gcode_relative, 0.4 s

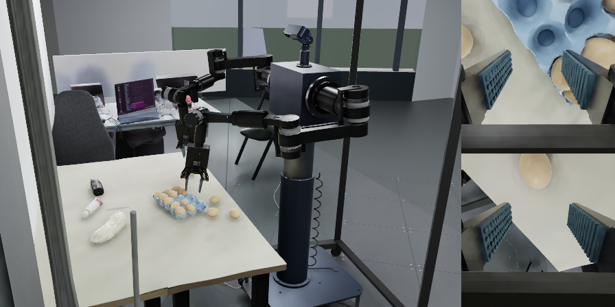R 427 -333 104, -18 -32 -93, 87 -48 0, 56. L 504 -10 72, 11 -14 -98, 95 -27 15, 50. Camera 941 1678 867, -32 -88 -34, -94 34 0

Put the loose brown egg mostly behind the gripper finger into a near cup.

T1 G91 G1 X-31.8 Y-105.2 Z69.0 A12.1 B-6.8 C-1.1 S58.4
T2 G91 G1 X-61.3 Y86.1 Z-0.3 A14.0 B5.5 C21.6 S52.0
